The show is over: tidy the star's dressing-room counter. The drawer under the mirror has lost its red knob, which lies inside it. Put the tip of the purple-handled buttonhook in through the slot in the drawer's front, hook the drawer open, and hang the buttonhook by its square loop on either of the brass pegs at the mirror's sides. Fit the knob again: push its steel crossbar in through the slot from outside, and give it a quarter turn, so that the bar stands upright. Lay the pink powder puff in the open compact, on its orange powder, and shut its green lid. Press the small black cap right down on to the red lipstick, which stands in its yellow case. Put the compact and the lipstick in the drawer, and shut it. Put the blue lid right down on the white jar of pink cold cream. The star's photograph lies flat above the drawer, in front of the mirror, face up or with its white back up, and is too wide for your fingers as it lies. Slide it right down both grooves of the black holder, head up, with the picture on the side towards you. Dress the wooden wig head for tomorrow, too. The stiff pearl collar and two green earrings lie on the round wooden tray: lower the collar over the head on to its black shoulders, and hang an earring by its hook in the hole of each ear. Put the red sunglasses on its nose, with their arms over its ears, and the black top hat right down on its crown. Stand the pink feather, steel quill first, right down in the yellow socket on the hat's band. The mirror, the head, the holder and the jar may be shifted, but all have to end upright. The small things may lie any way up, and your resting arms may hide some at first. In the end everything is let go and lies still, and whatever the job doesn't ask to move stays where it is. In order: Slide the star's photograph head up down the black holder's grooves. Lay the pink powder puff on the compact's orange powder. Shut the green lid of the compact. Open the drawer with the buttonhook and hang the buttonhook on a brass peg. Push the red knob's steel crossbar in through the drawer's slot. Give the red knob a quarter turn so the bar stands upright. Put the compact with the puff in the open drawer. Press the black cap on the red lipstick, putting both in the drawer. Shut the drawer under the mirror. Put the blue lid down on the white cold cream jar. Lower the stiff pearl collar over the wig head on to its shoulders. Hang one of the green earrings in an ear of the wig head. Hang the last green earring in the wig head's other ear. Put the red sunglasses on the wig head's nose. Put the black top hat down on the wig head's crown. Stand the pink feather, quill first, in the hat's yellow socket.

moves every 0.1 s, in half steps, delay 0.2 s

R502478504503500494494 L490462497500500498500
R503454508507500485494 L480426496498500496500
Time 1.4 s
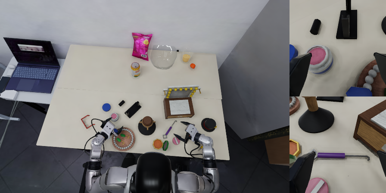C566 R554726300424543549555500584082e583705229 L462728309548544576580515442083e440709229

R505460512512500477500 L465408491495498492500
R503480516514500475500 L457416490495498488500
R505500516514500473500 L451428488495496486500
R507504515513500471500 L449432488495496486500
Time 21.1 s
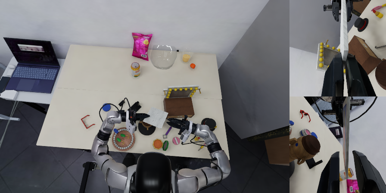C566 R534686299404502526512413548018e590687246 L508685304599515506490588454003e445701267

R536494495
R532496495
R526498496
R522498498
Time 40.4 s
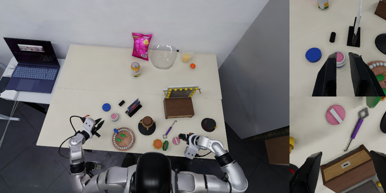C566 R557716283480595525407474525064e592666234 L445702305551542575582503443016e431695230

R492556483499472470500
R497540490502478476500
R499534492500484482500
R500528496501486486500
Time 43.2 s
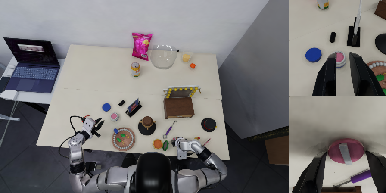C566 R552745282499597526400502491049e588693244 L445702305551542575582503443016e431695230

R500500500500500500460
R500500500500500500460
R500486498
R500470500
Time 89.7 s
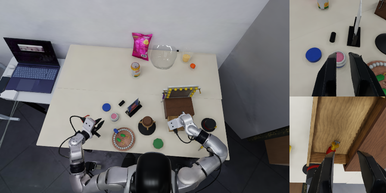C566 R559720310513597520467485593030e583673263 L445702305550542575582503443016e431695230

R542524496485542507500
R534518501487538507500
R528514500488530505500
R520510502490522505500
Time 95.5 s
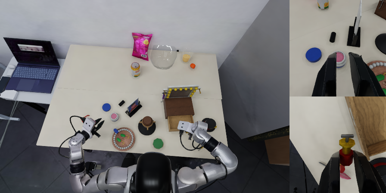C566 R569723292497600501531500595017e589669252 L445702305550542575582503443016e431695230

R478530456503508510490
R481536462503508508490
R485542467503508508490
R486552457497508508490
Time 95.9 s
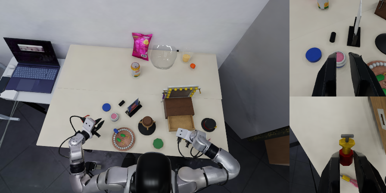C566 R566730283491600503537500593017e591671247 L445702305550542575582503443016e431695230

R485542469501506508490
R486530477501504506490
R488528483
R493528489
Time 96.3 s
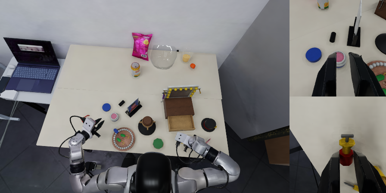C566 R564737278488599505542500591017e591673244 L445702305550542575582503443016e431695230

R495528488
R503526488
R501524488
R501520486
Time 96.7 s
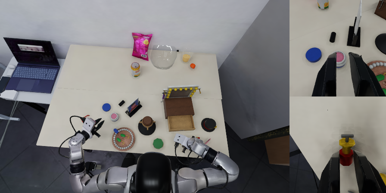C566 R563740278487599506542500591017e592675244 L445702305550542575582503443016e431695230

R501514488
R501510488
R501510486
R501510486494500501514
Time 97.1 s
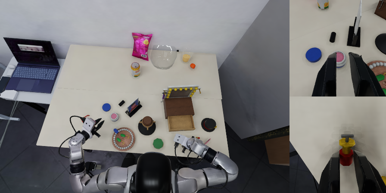C566 R563742278487599506542500591017e591676244 L445702305550542575582503443016e431695230

R501510486494500501512
R499506490496500500510
R499504494
R500502496
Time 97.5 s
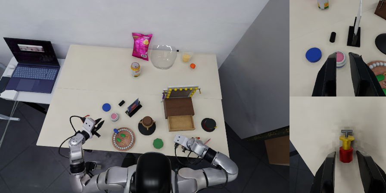C566 R563742277487599505542501591027e591676244 L445702305550542575582503443016e431695230

R500502496
R498502498505500516500
R496502500515500529500
R497498506522500540500
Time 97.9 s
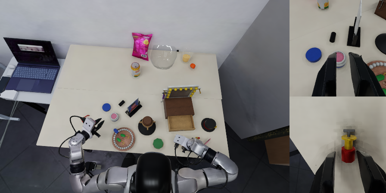C566 R563743276486599504542502591028e592676243 L445702305550542575582503443016e431695230

R486492519528496546500
R486490521528496546500
R490492519528498546500
R493494513526498544500
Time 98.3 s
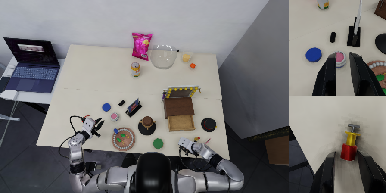C566 R564744275465593513543504590028e592670236 L445702305550542575582503443016e431695230

R499494510526500544500
R499492508524500544500
R501492506524500542500
R505492506524500542500
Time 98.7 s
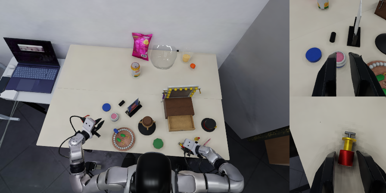C566 R562744276442578525542502591028e592673234 L445702305550542575582503443016e431695230

R507494505524502542500
R510494505522502540500
R514494505521502538500
R514494505516504523500
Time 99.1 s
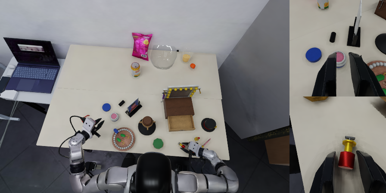C566 R561744276424555533541502591028e592683232 L445702305550542575582503443016e431695230

R516494505509504509500
R514494503
R508496503
R506498503
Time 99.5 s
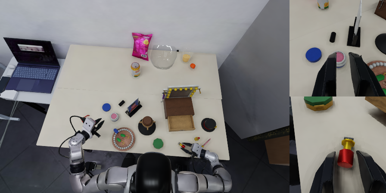C566 R562744276417542537541501591028e590692231 L445702305550542575582503443016e431695230

R504498504
R504498504
hold
hold
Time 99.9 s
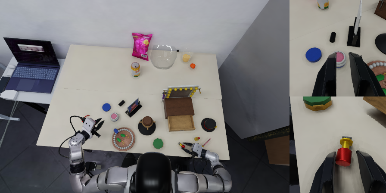C566 R563744277417541538542501591028e590692231 L445702305550542575582503443016e431695230

hold
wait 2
R500500498500510500500
R500500498500520500500
R496500496500526500500
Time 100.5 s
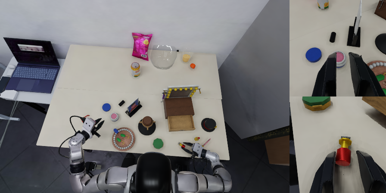C566 R563744277418542539543500590028e590691231 L445702305550542575582503443016e431695230

R492500495502526500500
R492502495500516500500
R492502495
R494502497500500502472
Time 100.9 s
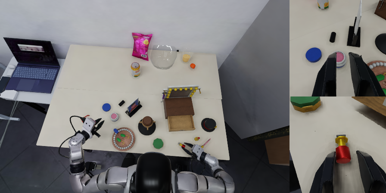C566 R564744276425542551556499583028e591689228 L445702305550542575582503443016e431695230

R495504494498498500472
R495504492498498500482
R495504494498498500483
R495502494498498500483
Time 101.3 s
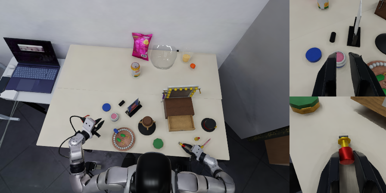C566 R564743277426542553558499582018e591688228 L445702305550542575582503443016e431695230

R498488496
R498472496
R498448500
R496434504
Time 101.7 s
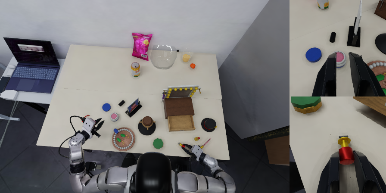C566 R563743275426543551557500582018e591686228 L445702305550542575582503443016e431695230

R495450507
R495472510505504506490
R497488510505504506490
R501492510
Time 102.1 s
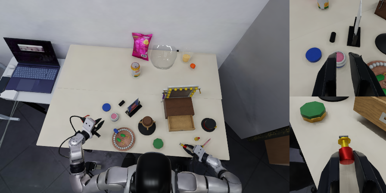C566 R563735274426544550556501583018e593678228 L445702305550542575582503443016e431695230

R501494508
R501494508
R501494506
R500496504
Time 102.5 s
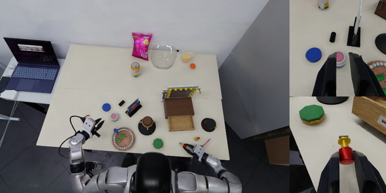C566 R563734275426543552557501582018e593678228 L445702305550542575582503443016e431695230

hold
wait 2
R499500508497508510490
R500498518494518521490
R500498526492530525490
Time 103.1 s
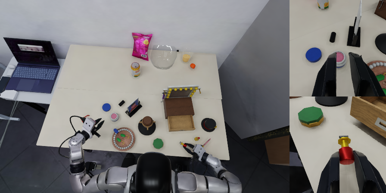C566 R563734276426541553558501581018e592678228 L445702305550542575582503443016e431695230

R502500528492536523490
R500502526493540515490
R502504526495542507490
R501502514496528500490
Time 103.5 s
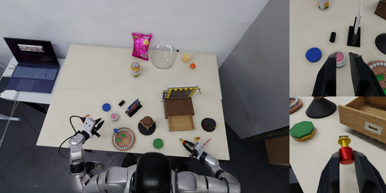C566 R563733280431533564570511570018e592680228 L445702305550542575582503443016e431695230

R499502512495526494490
R499504510495528492490
R495504507497522492490
R495504507497524490490
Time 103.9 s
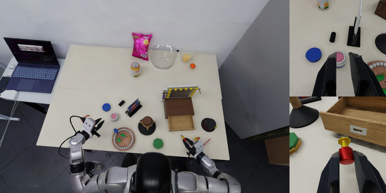C566 R565733284446534577584512553018e592679227 L445702305550542575582503443016e431695230

R497504508495528484490
R495504508494534482490
R495502510494534480490
R495500507497522486490
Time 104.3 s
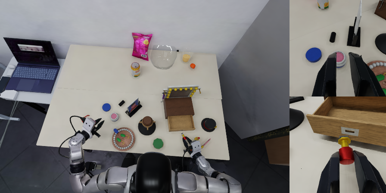C566 R565733286464539585593507537018e592678227 L445702305550542575582503443016e431695230

R492498503497508492490
R494498499
R492498499
R494498501
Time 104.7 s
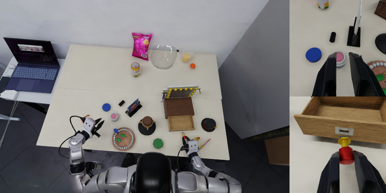C566 R565734287478543587597500524018e592678227 L445702305550542575582503443016e431695230

R494498499
R494498501
hold
hold
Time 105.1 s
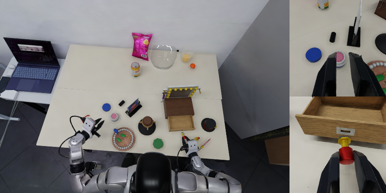C566 R565734287478543587597500525018e592678227 L445702305550542575582503443016e431695230

hold
hold
R501500508
R499502514498502500490
R501504516
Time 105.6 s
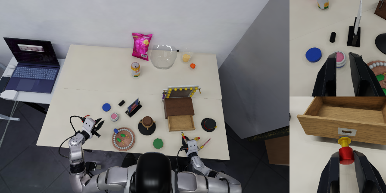C566 R564733287477543587597500525017e592678227 L445702305550542575582503443016e431695230

R501504514
R501504510
R501504510
R501506508
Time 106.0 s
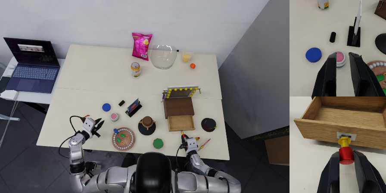C566 R564734289478544587597499525017e592679228 L445702305550542575582503443016e431695230

R503506508
R507506505
R510504505
R510502505
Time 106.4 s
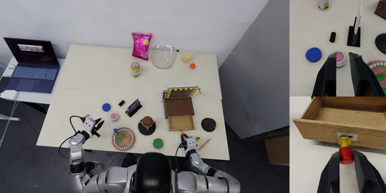C566 R564734290478544587597500525017e592680229 L445702305550542575582503443016e431695230

R511500507500504500490
R509500507500512498490
R505500508500520498490
R497500506500522500490
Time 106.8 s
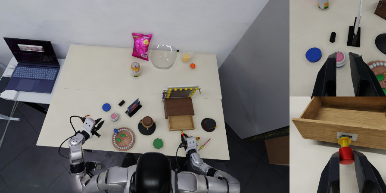C566 R564735291478544587597500525017e592681229 L445702305550542575582503443016e431695230

R493500507500522500490
R493500509500520500490
R493500511500520500490
R497500506500514498490
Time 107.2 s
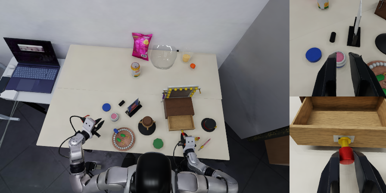C566 R564735292490544589599500511017e592684229 L445702305550542575582503443016e431695230

R498500504500506498490
hold
hold
hold
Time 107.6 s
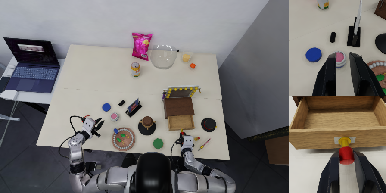C566 R563735293496544590600500504017e591687229 L445702305550542575582503443016e431695230

R500500502499500490490
R500500502500500480490
R500500502502500472490
R500500500503500470490
R498500500503500466490
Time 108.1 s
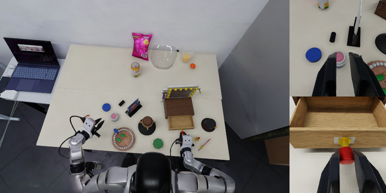C566 R563735293500544590600492504017e591688230 L445702305550542575582503443016e431695230

R498500500503500464490
R498500498502500460490
R498502496502500458490
R498502496502498456490
